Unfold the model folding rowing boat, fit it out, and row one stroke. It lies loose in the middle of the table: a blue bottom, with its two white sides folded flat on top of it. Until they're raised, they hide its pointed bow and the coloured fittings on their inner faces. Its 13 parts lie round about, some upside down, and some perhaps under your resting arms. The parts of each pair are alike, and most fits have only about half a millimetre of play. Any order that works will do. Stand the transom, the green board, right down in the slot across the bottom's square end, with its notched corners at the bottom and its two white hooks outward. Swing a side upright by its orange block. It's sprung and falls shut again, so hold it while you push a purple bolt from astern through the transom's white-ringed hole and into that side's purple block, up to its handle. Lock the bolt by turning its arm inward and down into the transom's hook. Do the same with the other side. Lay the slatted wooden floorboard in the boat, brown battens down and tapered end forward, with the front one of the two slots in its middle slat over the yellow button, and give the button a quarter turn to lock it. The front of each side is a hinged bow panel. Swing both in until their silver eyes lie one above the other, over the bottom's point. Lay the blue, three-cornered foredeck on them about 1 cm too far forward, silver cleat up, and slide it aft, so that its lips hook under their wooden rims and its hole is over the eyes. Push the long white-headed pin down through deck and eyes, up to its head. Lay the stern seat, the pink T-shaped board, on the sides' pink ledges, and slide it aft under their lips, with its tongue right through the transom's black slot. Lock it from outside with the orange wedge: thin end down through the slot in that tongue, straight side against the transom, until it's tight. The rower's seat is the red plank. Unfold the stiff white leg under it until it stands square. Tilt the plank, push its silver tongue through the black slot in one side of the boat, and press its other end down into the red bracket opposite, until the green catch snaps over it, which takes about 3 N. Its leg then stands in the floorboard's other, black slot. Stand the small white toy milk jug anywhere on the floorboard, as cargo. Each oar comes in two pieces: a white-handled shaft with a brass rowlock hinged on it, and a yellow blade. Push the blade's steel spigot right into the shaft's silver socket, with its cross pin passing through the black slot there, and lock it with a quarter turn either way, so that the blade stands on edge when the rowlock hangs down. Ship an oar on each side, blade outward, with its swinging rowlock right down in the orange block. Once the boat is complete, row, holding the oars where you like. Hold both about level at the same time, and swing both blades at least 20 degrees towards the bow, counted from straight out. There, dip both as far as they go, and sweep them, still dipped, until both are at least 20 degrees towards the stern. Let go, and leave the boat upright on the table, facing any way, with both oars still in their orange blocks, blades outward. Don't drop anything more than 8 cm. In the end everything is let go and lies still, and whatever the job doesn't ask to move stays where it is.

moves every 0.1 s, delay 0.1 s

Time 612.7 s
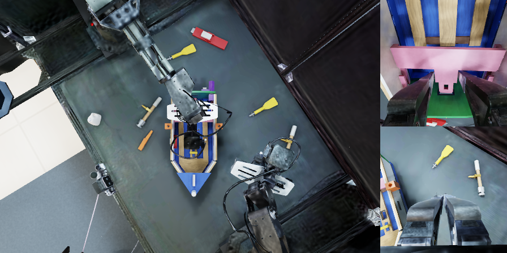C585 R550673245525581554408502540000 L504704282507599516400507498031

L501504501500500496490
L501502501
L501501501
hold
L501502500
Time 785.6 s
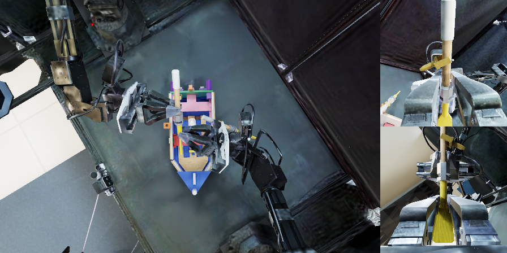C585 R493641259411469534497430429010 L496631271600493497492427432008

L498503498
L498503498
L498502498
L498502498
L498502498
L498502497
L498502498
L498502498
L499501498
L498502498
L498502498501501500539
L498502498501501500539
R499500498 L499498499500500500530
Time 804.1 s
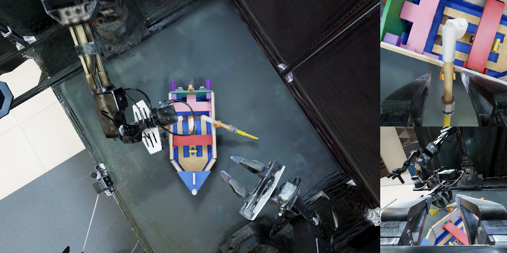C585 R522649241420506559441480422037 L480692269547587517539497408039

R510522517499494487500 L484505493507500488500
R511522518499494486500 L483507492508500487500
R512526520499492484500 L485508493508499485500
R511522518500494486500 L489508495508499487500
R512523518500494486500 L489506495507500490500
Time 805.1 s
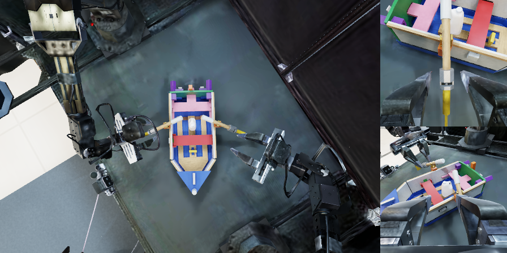C585 R532675256420547537456496411037 L470695265569567528538499407039

R505517516500493488500 L501502501
R505514515500494489500 L501502501
R505512514500495490500 L501502500
R503509512501496492500
R501506510501496493500
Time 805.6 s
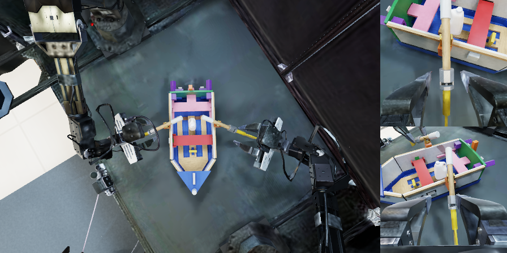C585 R534684260425559530463499407037 L470696265569566529538500408039

R500500508501498496500
R499498507501498497500
R500499507501499497500
R500500507501498496500
R499499508502498496500
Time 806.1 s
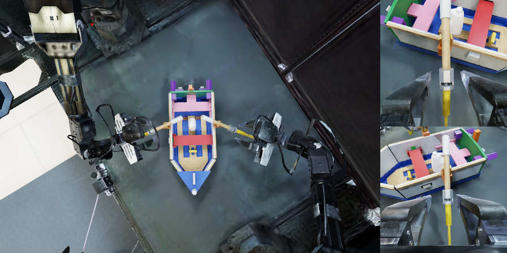C585 R536688262428564526466500406037 L470696265569566529538500408039

R499499508502498496500
R499497506502499497500
R498495505
R498493504
R497492504
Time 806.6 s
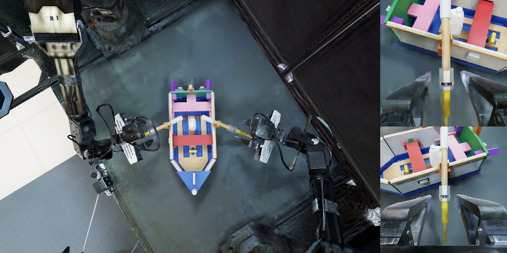C585 R536689263430566525467501405037 L470696265569566529538500408039

R497492503
R497492504
R497493503
R498493502
R499494501
R500496501
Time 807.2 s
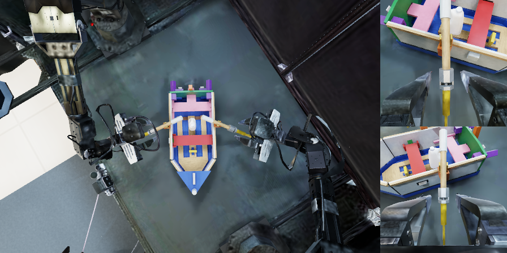C585 R536688264430566526467502406037 L470696265569566529538500408039

R500498500
hold
hold
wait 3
R497507501500500501500 L501501500500500498500
R494511502 L501502500501500497500
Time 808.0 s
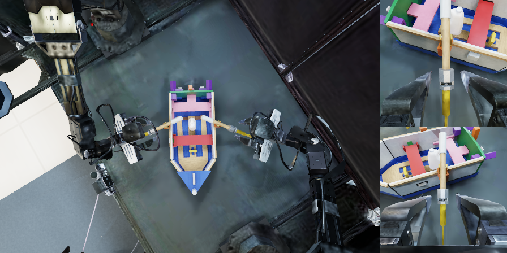C585 R535687264429566527467503406037 L470696265569566529539499408039

R493513501500499502500 L501502500501500496500
R493517499
R494517498498499502500
R494517498497499502500
R494517497497499502500 L498499500
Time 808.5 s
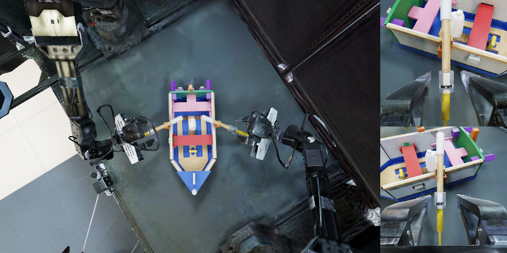C585 R533690266428564527467504406037 L471696265571563530539499408039

R495515497
R495515497
R495515497
R496514497
R497512496
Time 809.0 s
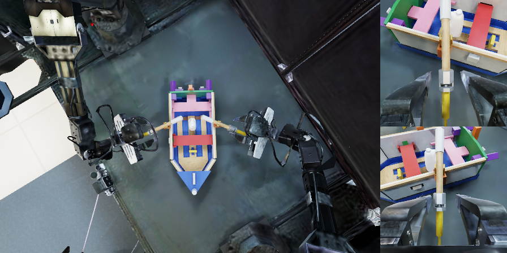C585 R532693267427563527467503406037 L470696265572563529539499408039

R498510495
R498509495
R498508495
R499506497
R499504497
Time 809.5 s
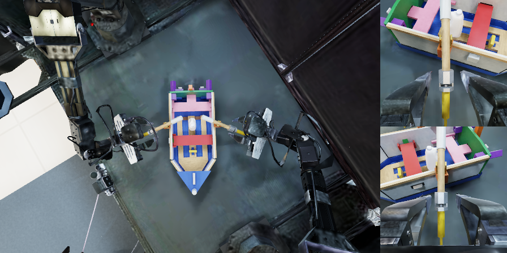C585 R532694266427563526468502405037 L470696265572563529539499408039

R500503499
hold
hold
hold
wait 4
R500500500500500500462 L500500500500500500461
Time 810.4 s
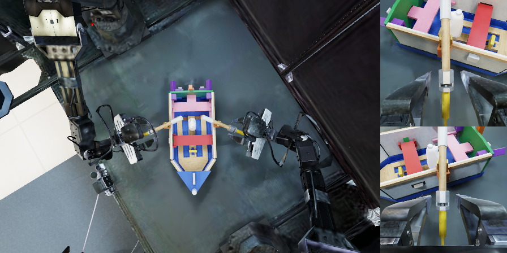C585 R531695265427563526468501405037 L470696265572563529539499408039

R500500499500500500462 L500500500500500500461
R500499500501500500476 L500500500500500501475
R500500500500500500481 L500500500500500501482
R500500500500500500481 L500500500500500500482
R500500500500500500481 L500500500500500500482
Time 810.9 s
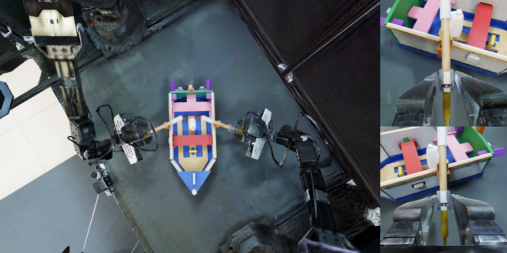C585 R531695265427563526468502405020 L470696265572563529539499408019

R501499500500499498490 L499500501499501503490
R501498501499498495490 L498499501499503506490
R503497502499495491490 L497497502498504509490
R503496503499493487490 L496497501497506512490
R503495504499492485490 L497496502497506513490
R504494504500492485490 L497497502497506513490
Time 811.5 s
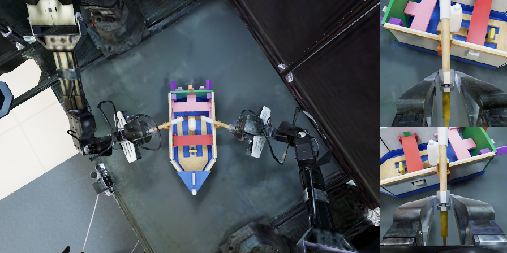C585 R532695266433572519474502404020 L469695265565573523532501405019

R504494504500492485490 L497497502496506513490
R504493504500493485490 L496497502496506513490
R504493505500493485490 L497498502496506514490
R504493505500492485490 L497498502497506514490
R503493504499492485490 L498498502497506514490
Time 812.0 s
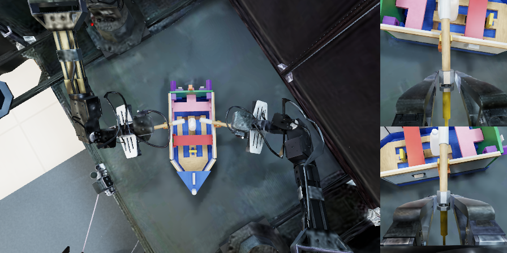C585 R533693267448584511485504401020 L468693266552585513521502402019

R503493505499493486490 L498499503497506513490
R503494505499493486490 L497499502497506513490
R502494505499493486490 L498500503497505514490
R501495505499493486490 L498500502497505514490
R501495505499493486490 L499499502497505514490
